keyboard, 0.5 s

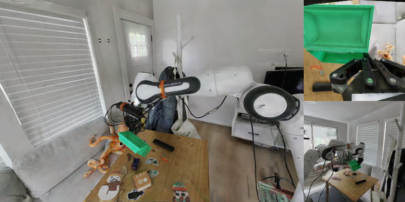R -147 415 587, -33 93 -17, -82 -20 53, 3. Camera 578, -2 36 93, 100 6 0

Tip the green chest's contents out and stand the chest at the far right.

> a6 f22 w58 i26 q17 l12 x3
